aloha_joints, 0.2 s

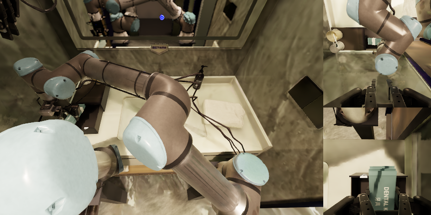R joints 150 -40 46 -94 -88 59, 286 428 143, -4 0 -100, -2 100 0, 48. L joints -69 -71 -77 -114 110 -67, 319 418 551, 0 37 -93, -100 0 0, 24. Camera -113 4 751, 60 -5 -80, -5 -100 2
[-1.202, -1.240, -1.337, -1.996, 1.924, -1.177, 0.28, 2.615, -0.706, 0.805, -1.645, -1.538, 1.025, 0.55]

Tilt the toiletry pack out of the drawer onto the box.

[-1.202, -1.240, -1.337, -1.996, 1.924, -1.177, 0.28, 2.634, -0.731, 0.830, -1.673, -1.586, 1.045, 0.09]
